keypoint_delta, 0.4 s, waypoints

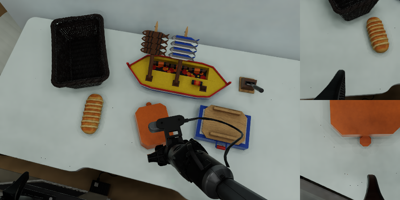R 60 698 110, -7 98 18, 98 4 21, 44. L -313 508 41, 19 65 73, 95 5 -30, 100. Camera 823, 0 93 37, 100 0 0

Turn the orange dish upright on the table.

R471585521518506479508501481
